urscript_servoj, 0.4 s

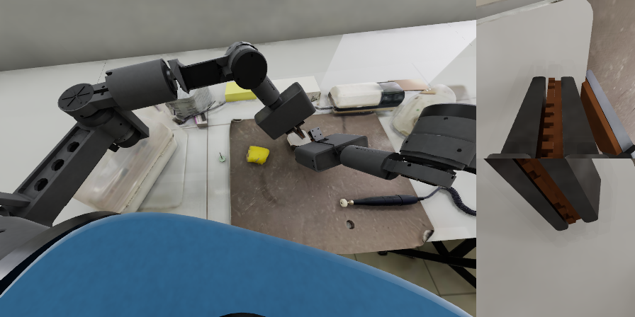R joints 6 60 -109 54 62 54, 433 -97 32, 53 37 -77, 56 -83 -1, 58. L joints -13 97 -55 -113 56 -83, 457 -83 47, 0 -65 -76, 47 -67 57, 0. Base. Head 15 66. Camera 146 17 486, 39 15 -91, 24 -97 -6
servoj([0.1086, 1.0547, -1.9054, 0.9427, 1.0840, 0.9378]) # right
rq_move(37) # right
servoj([-0.2209, 1.6919, -0.9604, -1.9688, 0.9712, -1.4526]) # left
rq_move(255) # left
set_base([0.000, 0.000, 0.0000])
set_head([0.2551, 1.1504])

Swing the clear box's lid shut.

servoj([0.1086, 1.0547, -1.9054, 0.9432, 1.0833, 0.9362]) # right
rq_move(57) # right
servoj([-0.2855, 1.6924, -0.9251, -2.0374, 1.0190, -1.4307]) # left
set_base([0.000, 0.000, -0.0001])
set_head([0.2537, 1.1497])
